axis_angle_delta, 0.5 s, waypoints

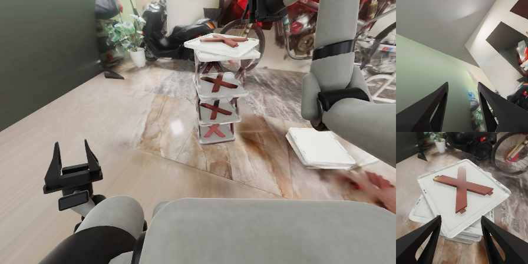R 657 -113 679, 82 32 -47, 36 -93 0, 62. L 255 361 488, 57 -4 82, 52 -75 -40, 46. Base. Camera 64 58 733, 70 2 -71, 2 -100 -1

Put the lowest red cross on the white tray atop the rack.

right position: 0.0 0.0 0.2; rotation: -0.45 -0.52 0.73 0.1; gripper: 6.2
left position: 0.0 0.1 -0.1; rotation: -0.56 0.77 0.30 0.3; gripper: 4.7
base: 0.0 0.0 0.0
